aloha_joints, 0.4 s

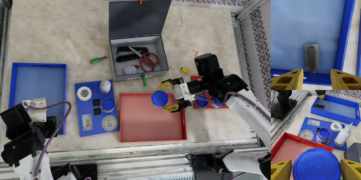R joints 24 96 73 -46 -62 -73, 263 -26 202, -19 87 -45, 95 27 12, 59. L joints 31 62 43 -55 10 20, 200 382 99, 31 -1 -95, 11 -99 5, 32. Camera 153 202 860, 20 -19 -96, -5 -98 19
[0.538, 1.081, 0.750, -0.959, 0.168, 0.354, 0.34, 0.413, 1.667, 1.281, -0.797, -1.083, -1.277, 0.63]

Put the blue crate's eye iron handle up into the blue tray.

[0.504, 1.104, 0.716, -0.951, 0.082, 0.271, 0.33, 0.413, 1.667, 1.281, -0.797, -1.083, -1.277, 0.20]
